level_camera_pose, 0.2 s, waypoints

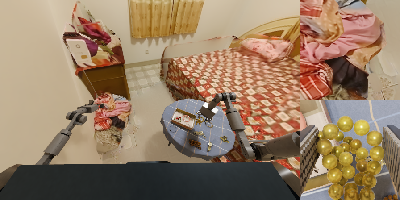R 450 763 438, 13 98 12, 71 -1 -71, 46. L -448 717 548, -1 66 75, 100 -1 2, 81. Base. Camera 911, 1 76 64, 100 -1 0
R612691360513598512571499429046 L388679387499566575600499502081 B500500500

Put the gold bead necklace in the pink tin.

R602692368513598514571501429000
